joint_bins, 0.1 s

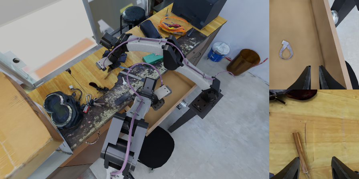R joints 25 154 142 -50 -17 -66, 536 -29 63, 27 46 -85, 95 2 31, 41. L joints -62 124 78 -15 28 29, 165 -129 44, -20 -61 -77, -98 18 11, 10. Camera 44 180 764, 34 -30 -89, -67 -74 0

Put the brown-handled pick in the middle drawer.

128 128 122 136 130 126 117 128 128 128 128 128 128 26
